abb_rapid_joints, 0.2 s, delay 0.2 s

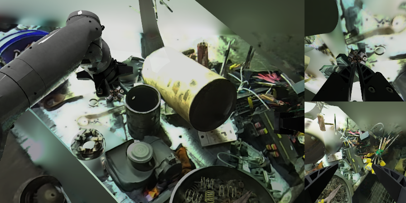R joints -32 -28 44 -119 145 51 -83, 467 -216 211, 56 6 -83, 14 -99 2, 89. L joints 11 -57 -3 -52 39 -48 -50, 618 243 42, 28 -6 -96, -23 96 -13, 12. Camera 95 20 739, 57 11 -81, 20 -98 0
T_ROB_R: MoveAbsJ [-32.3,-27.8,44.1,-118.9,145.1,51.3,-82.7], vmax, fine, tool0;
T_ROB_R: g_MoveTo 89.2;
T_ROB_L: MoveAbsJ [10.8,-57.4,-2.7,-52.1,38.9,-48.0,-50.2], vmax, fine, tool0;
T_ROB_L: g_MoveTo 11.5;

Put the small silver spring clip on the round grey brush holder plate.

T_ROB_R: g_MoveTo 89.8;
T_ROB_L: MoveAbsJ [9.7,-58.3,2.3,-50.7,39.0,-46.6,-45.9], vmax, fine, tool0;
T_ROB_L: g_MoveTo 0.4;
